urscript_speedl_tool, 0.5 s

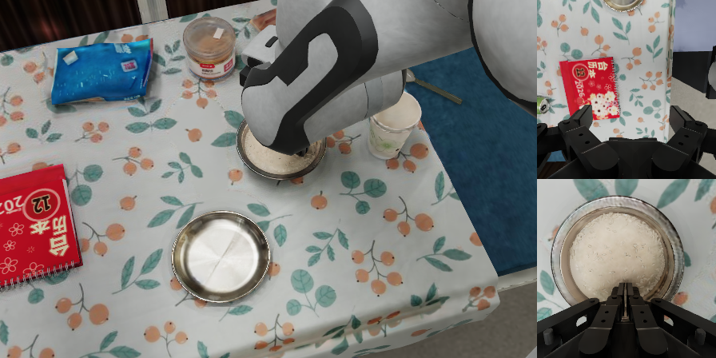R 60 771 498, 0 100 -1, 58 1 81, 2. L -292 505 256, -1 100 -1, 23 -1 -97, 85. Camera 814, 1 87 49, 100 -1 0

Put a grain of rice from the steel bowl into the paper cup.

speedl(in_tool([-0.015, 0.013, -0.154, 0.00, 0.00, 0.00]), a=5) # right
rq_move(254) # right
speedl(in_tool([0.000, 0.000, 0.000, 0.00, 0.00, 0.00]), a=5) # left
rq_move(0) # left
